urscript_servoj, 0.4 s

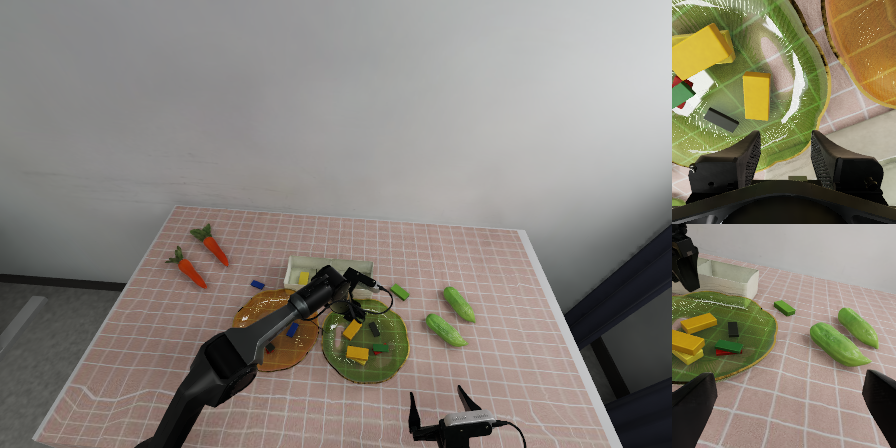R joints 5 0 2 3 19 -13, 179 -274 133, 95 10 -30, 16 -97 17, 100. L joints -41 131 -121 1 67 -13, 393 -61 88, 21 -16 -96, 50 87 -3, 44. Camera -41 -44 903, 68 3 -73, 7 -100 3
servoj([0.0872, -0.0078, 0.0304, 0.0457, 0.3250, -0.2299]) # right
rq_move(0) # right
servoj([-0.7208, 2.2892, -2.1068, 0.0144, 1.1695, -0.2199]) # left
rq_move(142) # left

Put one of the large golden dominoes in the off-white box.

servoj([-0.7584, 2.3145, -2.1113, -0.0021, 1.1685, -0.1987]) # left
rq_move(139) # left
